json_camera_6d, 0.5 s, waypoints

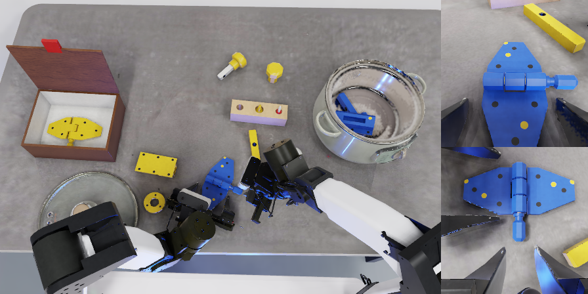R 69 101 868, -47 17 87, 39 -84 38, 26. L -23 116 900, 33 -52 79, 92 36 -15, 81. Camera 882, 1 -41 -91
{"right": {"position": [0.069, 0.101, 0.868], "rotation": [-0.791, -0.519, -0.323, 0.394, -0.837, 0.380], "gripper": 0.026}, "left": {"position": [-0.023, 0.116, 0.900], "rotation": [0.203, -0.779, -0.594, 0.921, 0.358, -0.155], "gripper": 0.081}}

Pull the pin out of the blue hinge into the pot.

{"right": {"position": [0.069, 0.102, 0.868], "rotation": [-0.790, -0.520, -0.324, 0.395, -0.837, 0.380], "gripper": 0.027}, "left": {"position": [-0.016, 0.110, 0.910], "rotation": [0.207, -0.777, -0.594, 0.916, 0.367, -0.161], "gripper": 0.081}}
